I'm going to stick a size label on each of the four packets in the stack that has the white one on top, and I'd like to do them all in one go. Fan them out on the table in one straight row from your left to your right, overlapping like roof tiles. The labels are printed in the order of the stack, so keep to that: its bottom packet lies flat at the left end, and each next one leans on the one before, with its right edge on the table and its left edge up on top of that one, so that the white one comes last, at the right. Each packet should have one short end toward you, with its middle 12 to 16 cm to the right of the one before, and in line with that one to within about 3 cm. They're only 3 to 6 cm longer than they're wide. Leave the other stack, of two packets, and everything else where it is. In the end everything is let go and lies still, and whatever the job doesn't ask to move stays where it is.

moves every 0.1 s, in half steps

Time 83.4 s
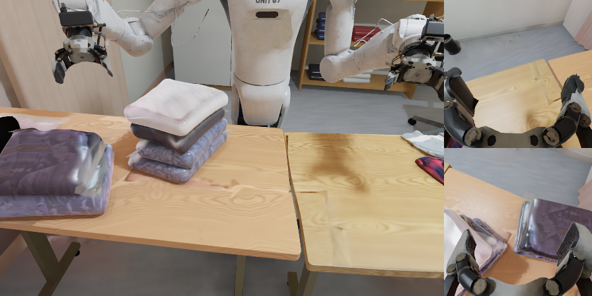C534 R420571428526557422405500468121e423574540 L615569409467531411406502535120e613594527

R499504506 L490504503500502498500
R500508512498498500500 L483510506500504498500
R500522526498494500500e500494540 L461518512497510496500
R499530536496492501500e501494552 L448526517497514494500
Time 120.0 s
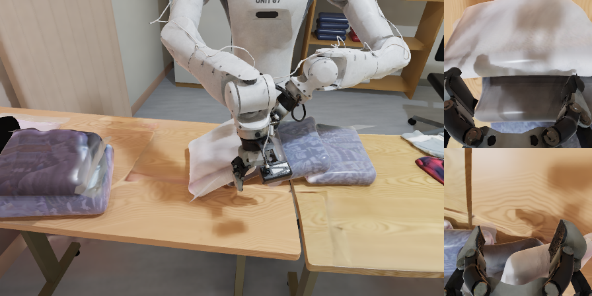C534 R527631401514598487404510474097e476559473 L526617444434575494507514599120e634575491

R504512501e507490495 L501502492
R503514504e505490495 L499500494
R495506497 L501500494
R497498492 L501498494
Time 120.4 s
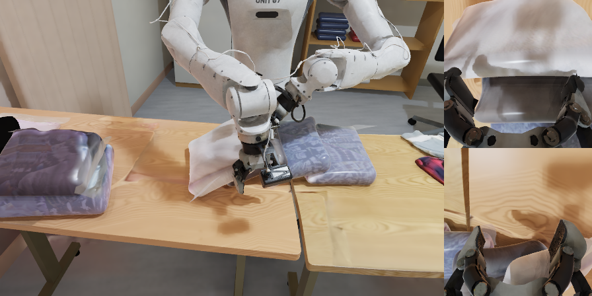C534 R528634402514598487404511474097e476559473 L526617444434575494507514599120e634575490

R497496494 L501498494
R499494496 L501498496
R501494496 L501500496
R499496496
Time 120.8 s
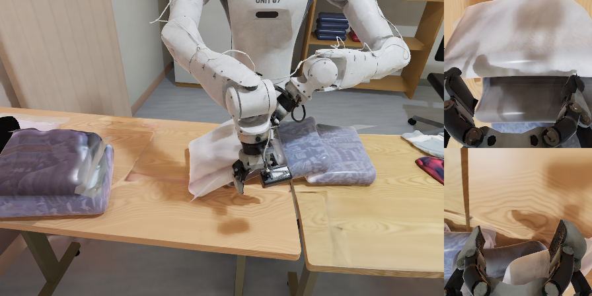C534 R528634402514598487404510474097e476559473 L526617443434575494506514599120e634575490

R499496496
R499494496
R499494496
R500496498
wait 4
R499500504 L498502502
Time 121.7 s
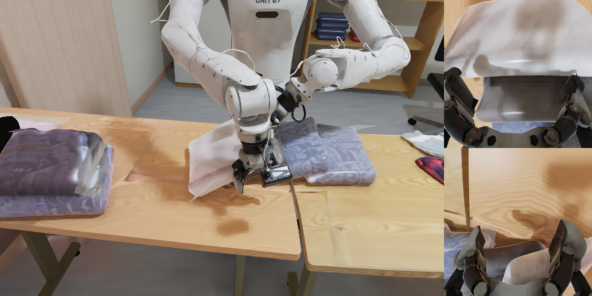C534 R527633401514598487404510474097e476559473 L526617443434575493506514599120e634575490

R499500508 L494506503
R495504519 L489512508
R492508527 L484518514
R487516534 L481520523
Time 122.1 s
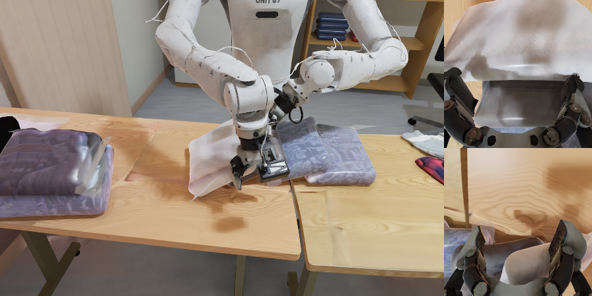C534 R526632404514598486404510475097e470560474 L524619444434575492506515599120e632576491

R485516534 L480518527
R481518535e463504509 L478516531
R480518533e465502509 L476514534
R476514530 L476512534
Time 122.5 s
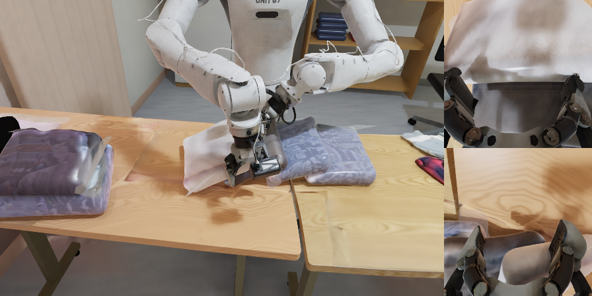C534 R522634410514598486404510474097e463561476 L520622448435575492505515599120e630578492

R477510525 L478512533
R478516531 L478512533
R478520533 L478512533
R480518533 L480510533
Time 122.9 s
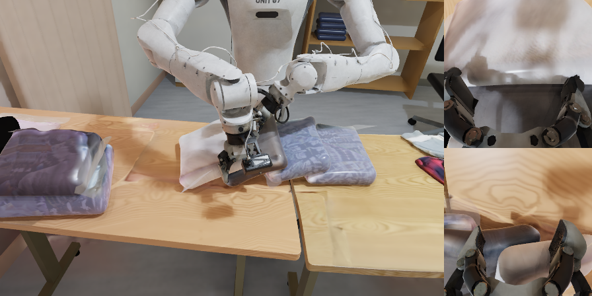C534 R518635414514598485404510474097e456562478 L516624453435575492505515599120e628580493

R482518533 L480508533
R484516532e475498510 L482506531
R484516532e475496510 L482506531
R485510524 L486504526
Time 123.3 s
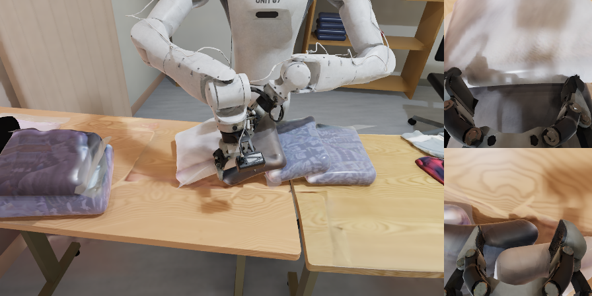C534 R515637419514598486404510474097e451562481 L513625457435575493506515599120e627582495

R488508518 L487504524
R495506507 L498498516
R498506498 L508492513
R496492486 L523478507
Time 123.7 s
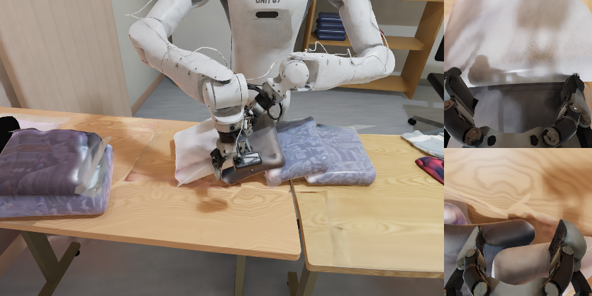C534 R513637419514598487404510474097e450561481 L513624459434575493506514599120e627582495

R497476476 L533466501
R488444471496496499500 L538452495
R482424474494492497500 L539444490
R469416480489490493500 L538440486
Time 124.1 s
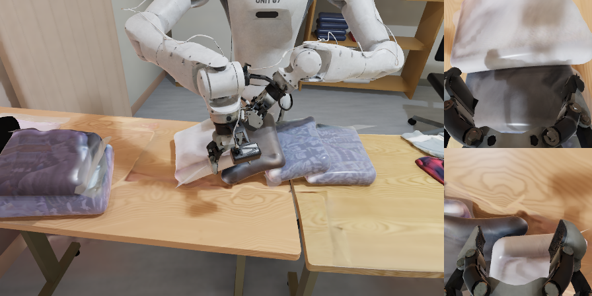C534 R510626415516598485405511470097e447557480 L520615458434575494506513599120e633578495

R464416487487488494500 L538442486
R451432499483484492500e426464533 L532454485
R446444506478478489500e418470548 L526464486e514490500
R458472506487488494500 L515480494e506498501
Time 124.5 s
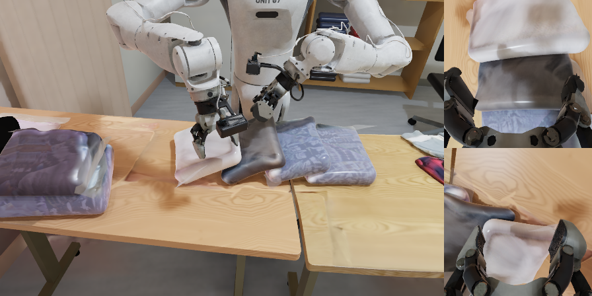C534 R501614415524594476410512458097e434551487 L526606455434575493506514599120e637575494

R459478510487486492506 L513484494
R452474515480476489506 L518486496
R454488515487488494505 L513488494
R458492518487486492505 L513488494
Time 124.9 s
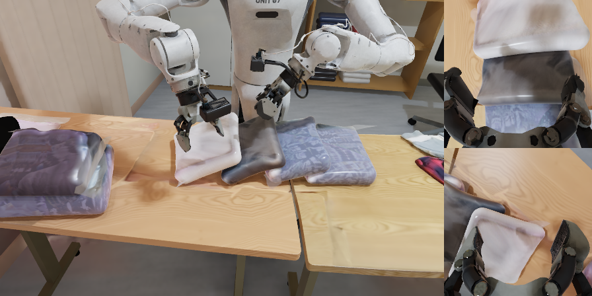C534 R493609416533589469417512445104e424549496 L528604454434575493506514599120e639573494

R452482519480476489500 L517484494
R452490515489488493500 L513486492
R456490516489488491505 L513486492
R452482521480478487505 L517484494
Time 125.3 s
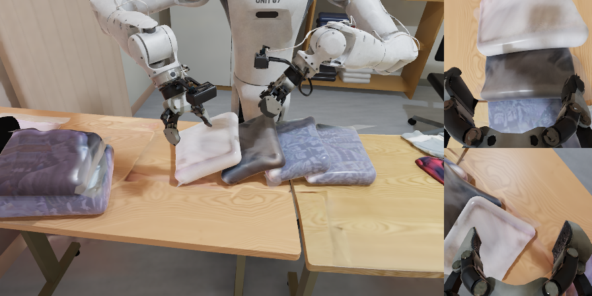C534 R484604419544582463427510433109e416546507 L531601453434575494506514599120e641572493

R452490515487488494500 L513488494
R456492516489488493505 L511488494
R460486518484480490500 L513486494
R452490515489486493500 L515486492
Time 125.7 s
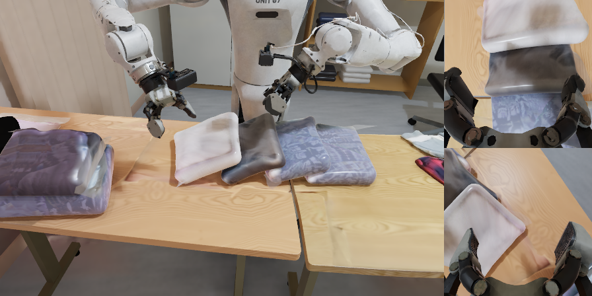C534 R475600422554575461436506424115e411543517 L533599451434575493506514599120e642570493

R461494512491490495500 L511488494
R469494510491490495500 L510490497
R469498510493492495500 L510492499
R477500507494494497500 L508494499
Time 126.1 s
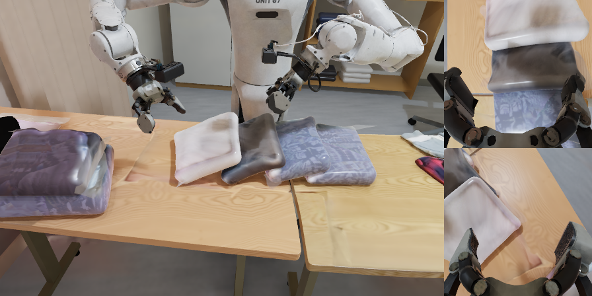C534 R470598423559570460442502419115e410541522 L535597450434575493506514599120e643569492

R481502507495494497500 L506496499
R487502508 L504496499
R485502506498498498505 L504496501
R487502506498496498505 L506496499
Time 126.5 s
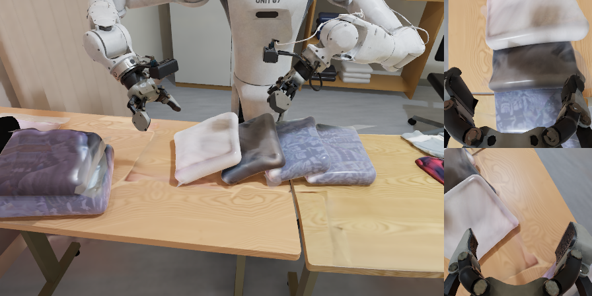C534 R467596424561568459444501417116e409541524 L536596449434575493506514599120e644568492

R487504506498496498500 L506496499
R487502506498496498500 L506496499
R491504505 L504500501
R494506503
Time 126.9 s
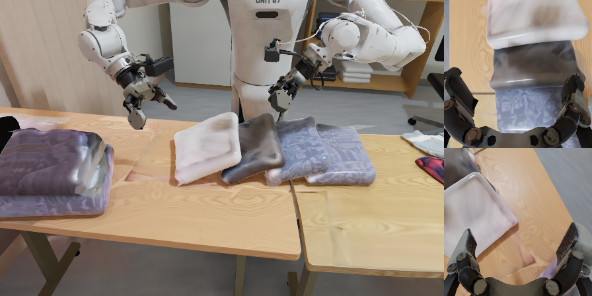C534 R465596425563566460446500416119e409540525 L536596449434575493506514599120e644568492

R500508502
R501508504
R501508504
R500504502
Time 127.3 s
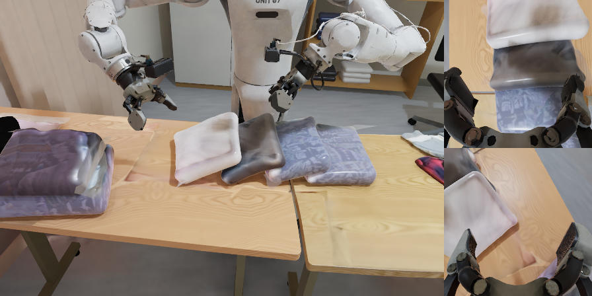C534 R465596425563566460446500416119e409540525 L537596449434575493506514599120e644568492

hold
hold
hold
hold
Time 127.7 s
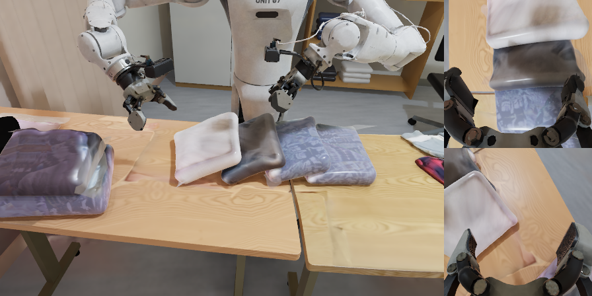C534 R465597425563566460446500416119e409540525 L537596449434575493506514599120e644568492

hold
hold
hold
hold
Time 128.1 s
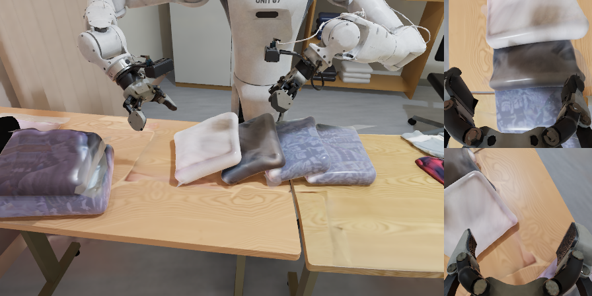C534 R465597425563566460446500416119e409540525 L537596449434575493506514599120e644568492

hold
hold
hold
hold
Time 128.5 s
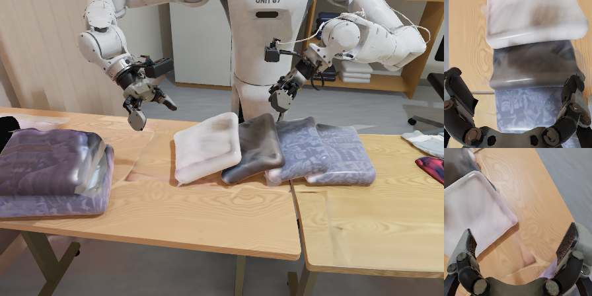C534 R465597425563566460446500416119e409540525 L537596449434575493506514599120e644568492

done
